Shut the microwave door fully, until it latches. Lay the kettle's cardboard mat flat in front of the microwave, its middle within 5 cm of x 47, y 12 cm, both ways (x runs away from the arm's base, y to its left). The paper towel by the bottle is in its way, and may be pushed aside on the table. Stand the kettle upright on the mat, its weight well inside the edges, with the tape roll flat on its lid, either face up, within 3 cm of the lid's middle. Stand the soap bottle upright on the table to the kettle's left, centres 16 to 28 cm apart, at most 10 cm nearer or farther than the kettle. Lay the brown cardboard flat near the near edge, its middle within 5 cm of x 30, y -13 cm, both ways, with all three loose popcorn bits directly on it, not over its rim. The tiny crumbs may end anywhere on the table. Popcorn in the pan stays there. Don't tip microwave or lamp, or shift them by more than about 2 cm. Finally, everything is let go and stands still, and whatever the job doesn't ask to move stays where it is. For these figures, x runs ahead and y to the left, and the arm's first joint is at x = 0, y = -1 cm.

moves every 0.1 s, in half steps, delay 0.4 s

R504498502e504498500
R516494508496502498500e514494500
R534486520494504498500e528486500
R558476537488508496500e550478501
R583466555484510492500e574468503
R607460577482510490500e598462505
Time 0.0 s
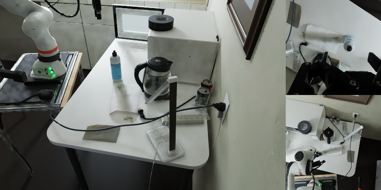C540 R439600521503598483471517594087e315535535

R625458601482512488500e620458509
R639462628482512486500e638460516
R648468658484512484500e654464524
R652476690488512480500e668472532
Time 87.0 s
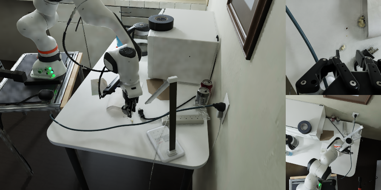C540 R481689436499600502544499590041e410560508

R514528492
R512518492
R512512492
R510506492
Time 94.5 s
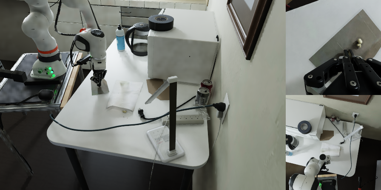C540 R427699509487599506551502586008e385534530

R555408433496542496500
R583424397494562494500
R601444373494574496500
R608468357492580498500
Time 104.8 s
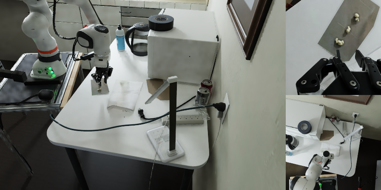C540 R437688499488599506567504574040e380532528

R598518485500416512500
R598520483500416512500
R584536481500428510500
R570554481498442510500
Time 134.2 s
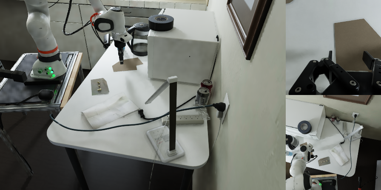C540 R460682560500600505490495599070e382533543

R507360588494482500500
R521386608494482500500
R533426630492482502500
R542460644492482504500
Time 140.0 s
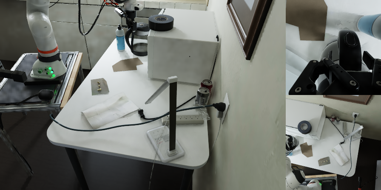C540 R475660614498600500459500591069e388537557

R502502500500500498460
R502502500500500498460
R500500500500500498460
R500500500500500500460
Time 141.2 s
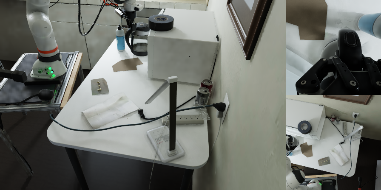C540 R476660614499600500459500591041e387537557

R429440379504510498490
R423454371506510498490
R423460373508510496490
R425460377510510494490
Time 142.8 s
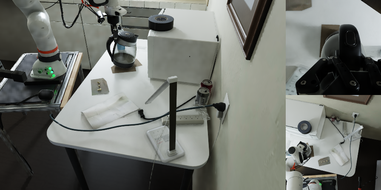C540 R450652570498600499473500596042e353526536

R518536496
R520536496
R522526496
R524516496
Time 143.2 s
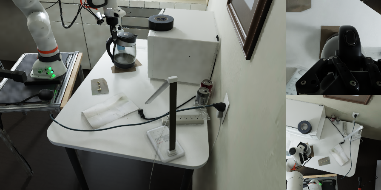C540 R449655569499600500473500596042e354526536

R500500500500500500490
hold
R498498500
hold
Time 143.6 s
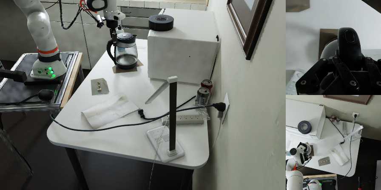C540 R449658569499600500473500596041e356526537

R498502500
R498504500
R498508500502498498490
R498510500
R498510500
R498510500
R498510500
R498510500
R498510500
R498510500
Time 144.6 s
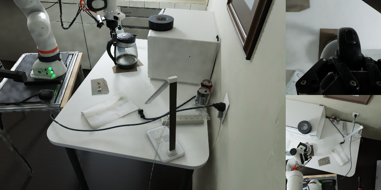C540 R449658569499600500473500596041e356526537

R498510500
R498510500
R498504500500498500530
R498498500500500500530
R498470500500500500530
R500442500500500500523
R500394500500500500513
R498354500
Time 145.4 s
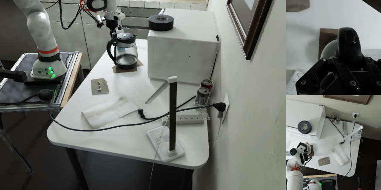C540 R448658569499600500473500596045e355526537

R502324500
R504312502
R528318504500502502500
R550330509500504502500
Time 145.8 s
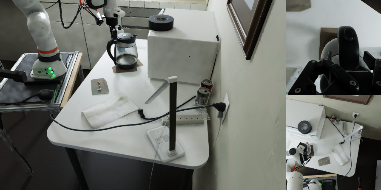C540 R449652569499600500473500596071e352526535

R588360513500508504500
R618388517500510506500
R648424518500512508500
R668450520500514510500
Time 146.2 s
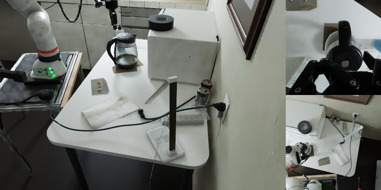C540 R452627569501600500474500597071e342527532

R680468522500514512500
R684474524500516512500
R686472528502516512500
R684468530504514510500
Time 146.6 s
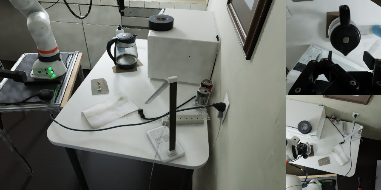C540 R467609570505600500479501598071e349527534

R676478530504512510500
R666488528504510508500
R642510524504508508500
R622528521506504508500
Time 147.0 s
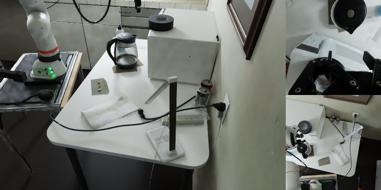C540 R492605572503600499487502599071e372529542

R580524517506502508500
R548512515506502508500
R522496510506500506500
R508484510508500506500
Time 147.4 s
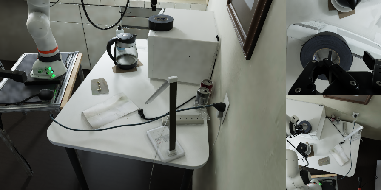C540 R514605574503600498492503600071e393538548

R502482508508500504500
R498486506508500506500
R498490506506500506500
R498492506506500506500
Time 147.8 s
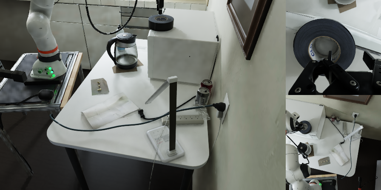C540 R522609575501600497493503600071e403545550

R498494506506498506500
R498494506506498506500
R498494506506498506500
R498494506506498504500
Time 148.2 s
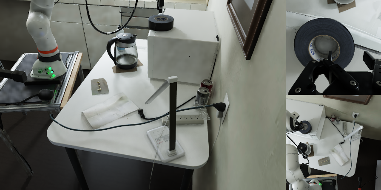C540 R522608575502600498493503600071e403546550

R498494506506498504500
R498494506506498504500
R498494506506498504500
R498494506506498504500
R498494504506498504500
R500496502504498504500
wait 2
R502502504
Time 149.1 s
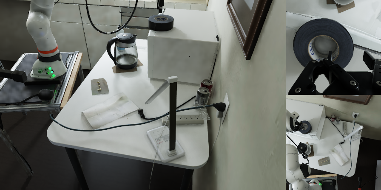C540 R522607576501600499494501600071e403546550

hold
R502516502
R502530502
R502552504504498502500
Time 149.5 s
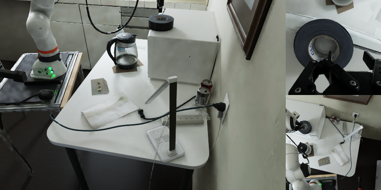C540 R522607576500600499494501600071e404546550

R504570506
R504570504
R502564504
R498548504
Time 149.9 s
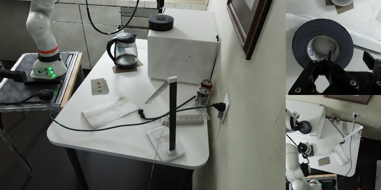C540 R522609576499600499493500600071e404547551

R496536504
R494522504
R494512502
R494508502
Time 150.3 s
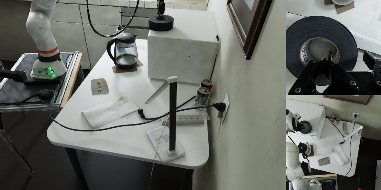C540 R523618576497600500493500600071e406548551

R494504502
R494504502
R494504502
R494504502
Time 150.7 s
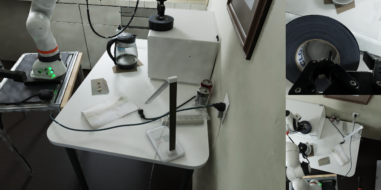C540 R523622576497600500493500600071e406549551

R494504502
R492502500
R490498500
R490494498
R492494500
R496496500
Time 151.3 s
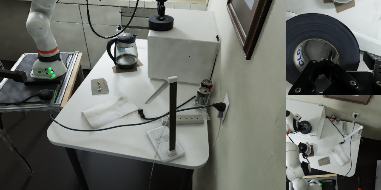C540 R524623577498600501493499600071e406548551

hold
hold
hold
hold
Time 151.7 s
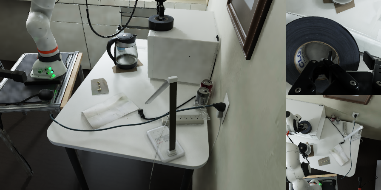C540 R522622577499600501493499600071e405547550

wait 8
R502500500500498500460
R502500500500498500460
R502500500500500500460
R502500500500500500460
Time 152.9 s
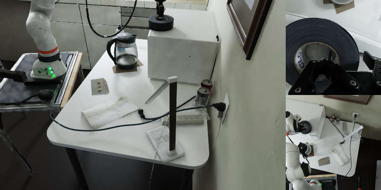C540 R522622577499600501493499600071e404547550

R502474502500500500460
R500448504500500500460
R476420508500500500460
R454394513500500500460
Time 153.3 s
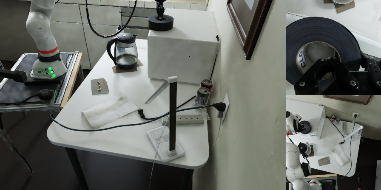C540 R522622576499600501492499600045e404547550

R414402521
R378420527
R350448528
R332470528
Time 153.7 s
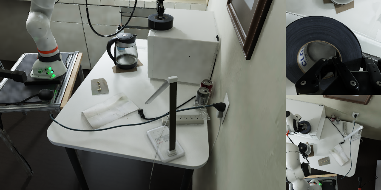C540 R522619577499600502492498600042e403546550

R328482524496504498490
R330488520496504496490
R336496514496504494490
R344502512496504494490
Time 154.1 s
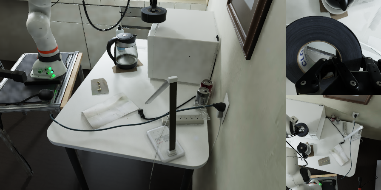C540 R509611582497600503490497599042e393539549

R366522507496504492490
R386540503496506492490
R420558499496506492490
R444570495498504492490
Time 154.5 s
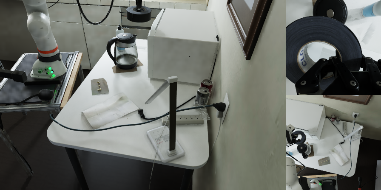C540 R487613588495600503490497599042e377531545

R470568494498504492490
R484562492498504494490
R494532494498504494490
R502504498498504494490
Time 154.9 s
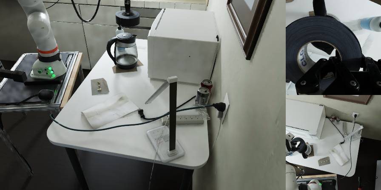C540 R471622590496600502491497600042e365527543

R508486500498504494490
R510476500498502494490
R510476500498502494490
R508476500498502494490
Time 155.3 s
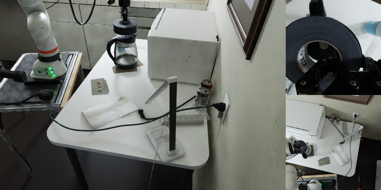C540 R467634589496600502491497600042e365527542

R508476500498502494490
R508476500498502494490
R506484500496502494490
R504492500496502496490
R500500500
R498508500
R498514502
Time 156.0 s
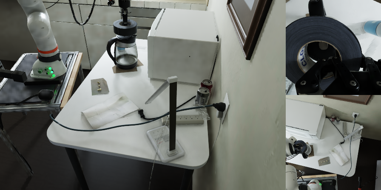C540 R467634590497600503491497600042e365527542

R500518502
R500518502
R502518502
R500516502
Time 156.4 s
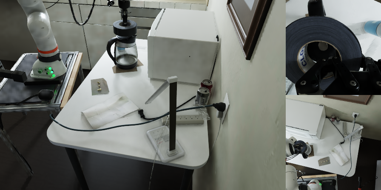C540 R467636590497600503491497600042e365527543

R498516502
R500508502
hold
hold
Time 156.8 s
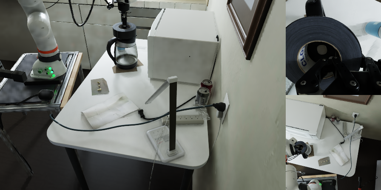C540 R466640590497600503491497600042e366528543

hold
hold
R500502500
R500508498
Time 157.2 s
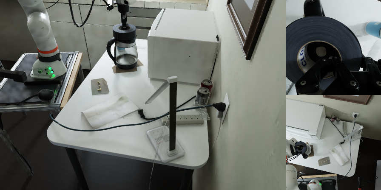C540 R465641590497600502491497600042e366528543

R500506498
R500506498
R500506498
R500506498
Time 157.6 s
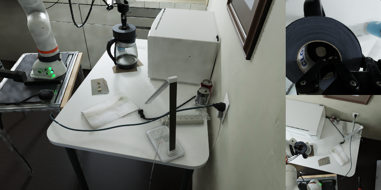C540 R465642590498600501492499600042e366528543

R500506498
R500506498
R500506498
R500506498
R500506498
R500506498
R500506498
R500506498
R500506498
R500506498
R500506498
R500506498
R498502500502500500525
R498496502502498502525
R498470500502498502525
R500440502502498502518
R498390504502498500509
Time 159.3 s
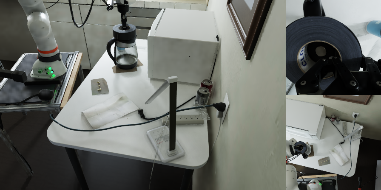C540 R466642590499600501492499600042e366528543

R494346504
R474320500
R456312500
R442336499
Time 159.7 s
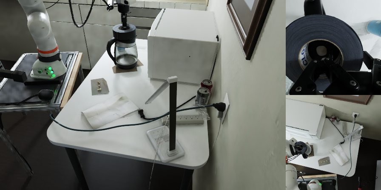C540 R466641590499600501492499600067e365528543

R436362501
R446410505504496504500
R460446510504498504500
R472470512504498506500
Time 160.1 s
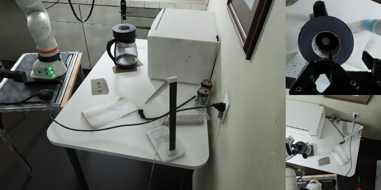C540 R466619589500600501492499600068e358527540

R478482512502498506500
R480484512502498506500
R480482512504498506500
R482482512504498506500
